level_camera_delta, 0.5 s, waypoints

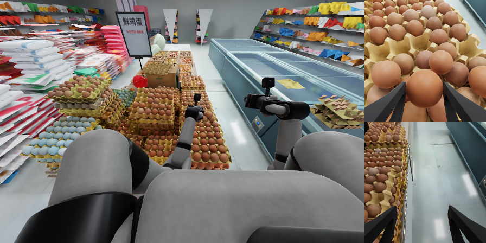R 384 317 482, 8 41 91, 100 0 -8, 60. L 101 466 564, 22 56 80, 96 0 -27, 43. Base. Camera 738, 0 72 70, 100 -1 0

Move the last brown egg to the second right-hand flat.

R500500500 L498516500499501501515 B500500500
